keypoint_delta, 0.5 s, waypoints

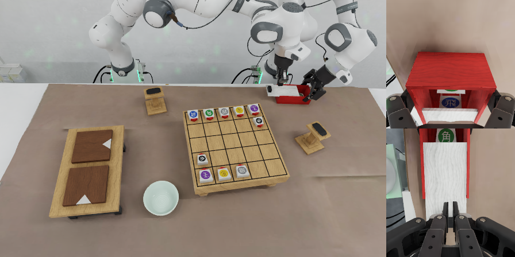R 401 771 817, 18 98 -3, -4 -2 -100, 8. L 527 845 820, -43 90 1, -1 0 -100, 81. Camera 873, 1 81 59, 100 -2 0

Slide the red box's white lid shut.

R424466491494500546494501467 L487478486499500544503501464
